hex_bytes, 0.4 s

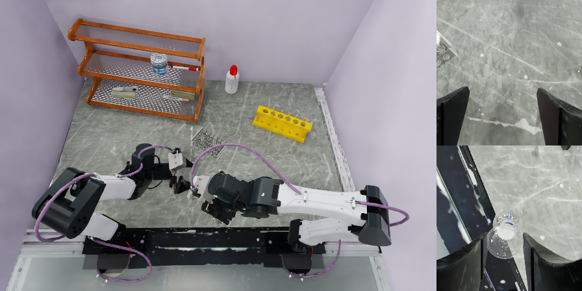R 42 819 249, -53 83 18, 32 0 95, 38. L -38 866 387, 96 22 16, 16 -1 -99, 76. Camera 948, 5 86 51, 100 -6 0

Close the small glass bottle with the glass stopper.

7FF8037FF8008007F7FFF800800800800800800214
